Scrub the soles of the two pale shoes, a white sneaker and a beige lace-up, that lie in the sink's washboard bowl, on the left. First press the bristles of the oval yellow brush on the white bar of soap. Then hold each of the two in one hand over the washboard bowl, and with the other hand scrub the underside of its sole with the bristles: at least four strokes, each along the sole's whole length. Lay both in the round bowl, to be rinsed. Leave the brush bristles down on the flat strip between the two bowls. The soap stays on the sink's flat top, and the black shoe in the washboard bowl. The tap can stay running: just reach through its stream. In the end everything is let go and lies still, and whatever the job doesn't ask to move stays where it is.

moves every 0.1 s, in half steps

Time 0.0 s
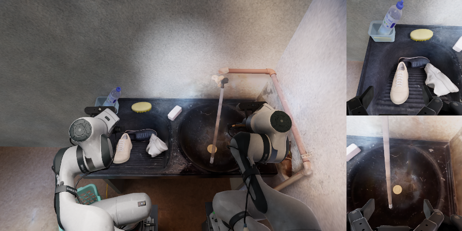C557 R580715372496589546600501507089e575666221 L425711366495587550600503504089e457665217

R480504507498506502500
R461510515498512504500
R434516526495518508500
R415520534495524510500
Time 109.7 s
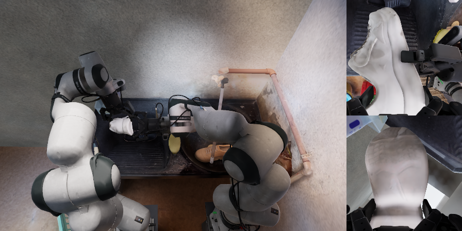C557 R437725378400509501504555417086e560641308 L439713373527589462596477514089e436637283

R500496496 L482490525
R500496496 L478476531
R500498494 L475462536
R502500494 L468446536
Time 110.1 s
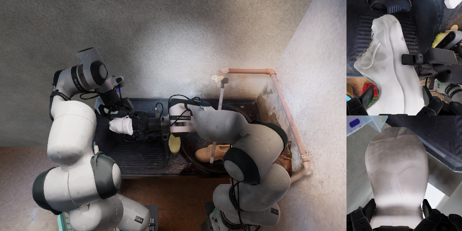C557 R437725378400508501504556417086e560641308 L438710376526590465597478513089e437637284

R502500494 L462434533494500498500
R502502496 L450444527487492485500
R502504496 L444458524482486471500
R504504496 L442482522481480459500
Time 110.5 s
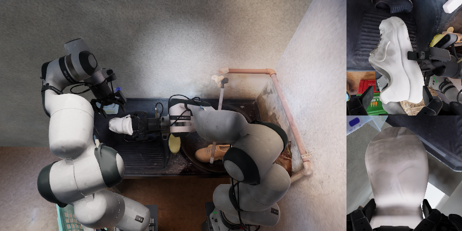C557 R437724378400508501503556417086e560641308 L431701378533587463594473521089e438638292

R504504496 L442500522479478454500
R502504496 L446510520479478452500
R502502496 L450514521479478452500
L454516521481480453500
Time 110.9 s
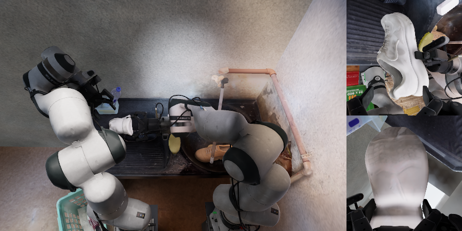C557 R437725377400508501504555417086e560641308 L423702378557573462582457539089e437642305

L453516519481480455500
L455518517483478455500
L455520513483478453500
L459524509485476453500
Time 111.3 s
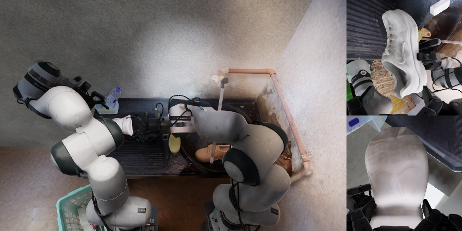C557 R437725377400508501504556417086e560641307 L417705378576555464564447555089e432648317

L462526505485476453500
L466532500487476453460
L472534494487476453460
L479542489487474451462
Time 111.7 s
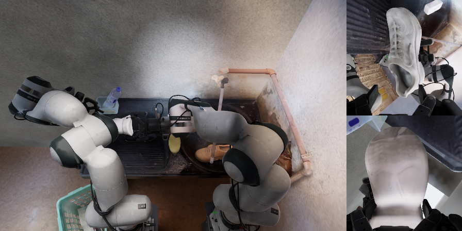C557 R437725377400508501504556417086e560641307 L412710377589535471545442568071e426654324

L487546483487472451472
L491550479489470451482
L496546478491472453492
L497532484495476462500
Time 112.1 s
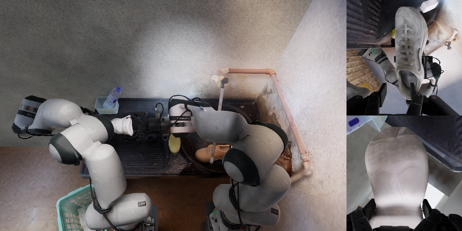C557 R437725377400508501504556417086e560641307 L410718373597514481523443579048e421659328

L499526486498478466500
L499518490500482470500
L499514492502484474500
L498512496504484476500e476514502
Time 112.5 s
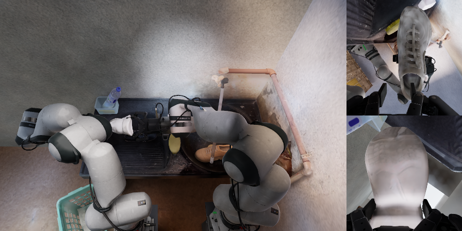C557 R437725377400508501504556417086e560641307 L410722371599502488511446583048e418661330

L498510498505486478500
L496508498505486480500
L496508498503486480500
L494508498503486480500
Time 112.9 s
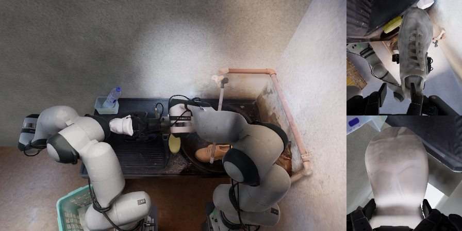C557 R437725377400508501504556417086e560641307 L410724369600497492505447585048e417663330

L496506500505486482500
L496504504507488486500
L496498506509492489500
L495494508509494491500
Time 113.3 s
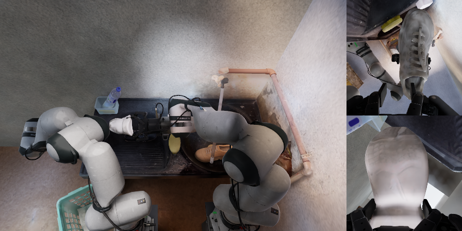C557 R437725377400508501504556417086e560641307 L410725369600493495501449586048e415664331

L495494508509494491500
L495494508509494493500
L496498506509494493500
L496500502506496494500
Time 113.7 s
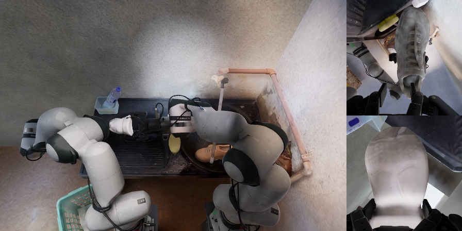C557 R437725377400508501504556417086e560641307 L410724369599490497497446584048e415664331

hold
hold
hold
hold
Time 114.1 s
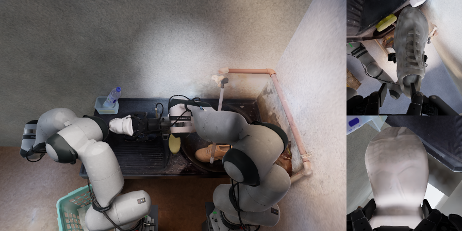C557 R437725377400508501504556417086e560641307 L409725369599488497496445583048e415664331

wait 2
L512494497500498506500
L524488496499494508500
L547480491497488514500
L565472486497482522500
L587468486496480524500
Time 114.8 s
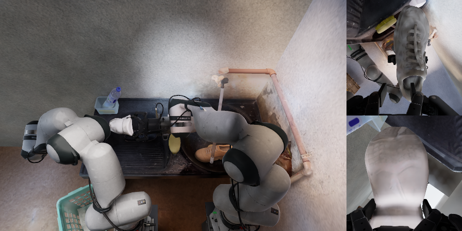C557 R437725377400508501504556417086e560641307 L414724369600493501495445583048e419659328

L601462487497480522500
L593466486495482516500
L589476490495486510500
L579486493496490506500
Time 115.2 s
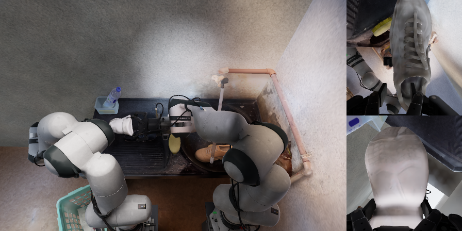C557 R437725377400508501504556417086e560641307 L426720368600500506495444583048e427648315

L568494499496492504500
L558498502496494504500
L546498505496494504500
L538498505496494504500
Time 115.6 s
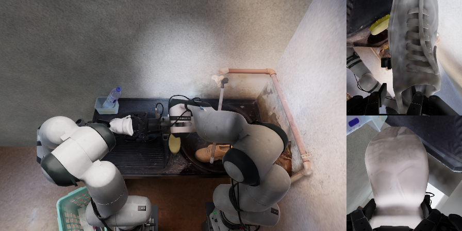C557 R437725377400508501504556417086e560641307 L434720367600500507494444583048e429644308

L528496506496494504500
L524496506496494504500
L522496505496494506500
L522496507496496506500
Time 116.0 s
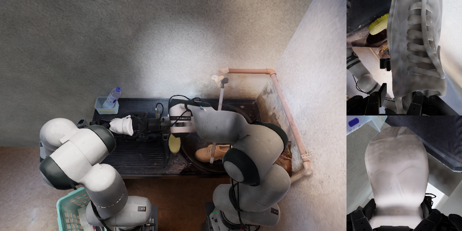C557 R437725377400508501504556417086e560641307 L436720367600500508494444583048e430643306

L522496507496496504500
L522496507496496504500
L516498507496496504500
L512498507496496504500
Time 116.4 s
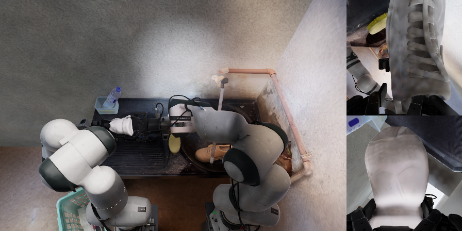C557 R437725377400508501504556417086e560641307 L439719368600500507494444583048e430642304

L508498507496496506460
L508498507496496506460
L508498505496496506460
R498496504 L508500501496498504464
